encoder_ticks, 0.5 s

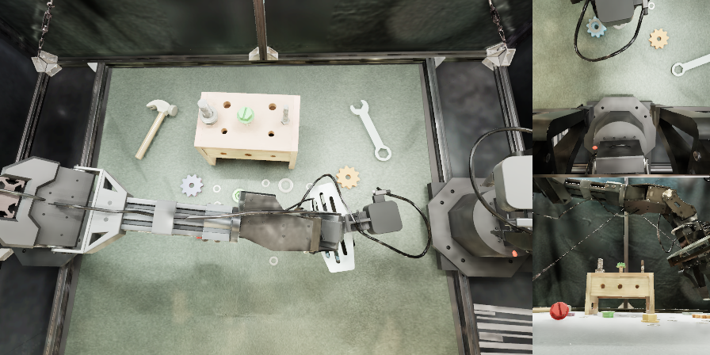R joints 2 -51 35 -2 96 4, 2 -336 258, 1 20 -98, 100 0 1, 58. L joints -4 47 -34 12 54 -20, -4 -171 53, 13 -43 -89, 97 22 3, 30. Camera -58 -45 645, 25 5 -97, 2 -100 -5
2074,1464,2442,2025,3138,2097,58,2000,2580,1664,2182,2658,1822,30

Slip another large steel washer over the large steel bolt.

2074,1464,2442,2025,3138,2097,57,2089,2187,2087,2144,2489,1940,20
